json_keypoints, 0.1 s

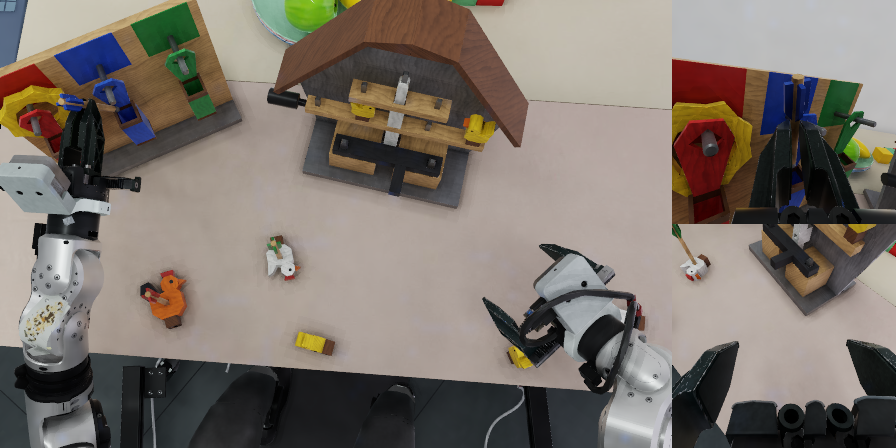R 261 -237 142, 59 54 -60, 72 -69 8, 82. L 388 223 217, 99 0 15, -3 -98 19, 6. Camera 141 -49 820, 24 2 -97, 7 -100 0
{"right": {"points": [190.4, -301.4, 214.2, 225.2, -201.4, 138.2, 297.8, -271.9, 146.6]}, "left": {"points": [269.1, 223.3, 199.7, 387.3, 210.2, 220.0, 388.2, 235.6, 215.0]}}

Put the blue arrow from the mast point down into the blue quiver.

{"right": {"points": [190.4, -301.4, 214.3, 225.1, -201.3, 138.3, 297.9, -272.0, 146.6]}, "left": {"points": [271.4, 218.0, 188.6, 389.9, 206.2, 206.5, 390.7, 225.9, 203.0]}}
